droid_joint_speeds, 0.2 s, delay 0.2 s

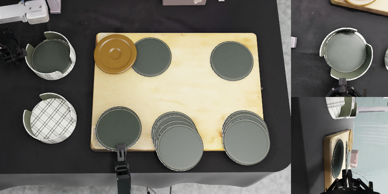R joints -31 40 -45 -122 -69 48 -11, 282 -129 56, 95 14 -28, 28 5 96, 4. L joints -72 30 83 -66 -16 45 -59, 512 127 44, 7 -25 -97, -96 -27 0, 0. Camera 157 -201 873, 29 3 -96, 3 -100 -2

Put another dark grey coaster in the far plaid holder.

[0.41, 0.03, 0.10, 0.00, -0.03, -0.48, 0.54, 1.00, 0.00, 0.00, 0.00, 0.00, 0.00, 0.00, 0.00, 1.00]
